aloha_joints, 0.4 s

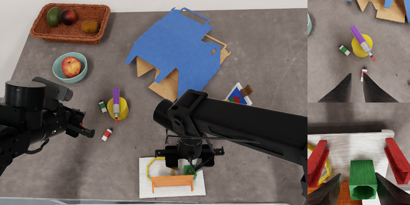R joints 50 107 75 -67 -11 49, 168 -56 50, -27 -1 -96, 0 -100 0, 42. L joints -16 57 52 -43 4 8, 270 215 191, 60 -24 -76, -42 -91 -4, 13. Camera -1 1 710, 50 5 -87, 0 -100 -5
[-0.275, 0.996, 0.911, -0.758, 0.077, 0.148, 0.15, 0.878, 1.876, 1.308, -1.171, -0.190, 0.854, 0.48]

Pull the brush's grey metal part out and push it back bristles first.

[-0.284, 0.996, 0.904, -0.767, 0.123, 0.151, 0.14, 0.878, 1.876, 1.308, -1.171, -0.190, 0.854, 0.48]
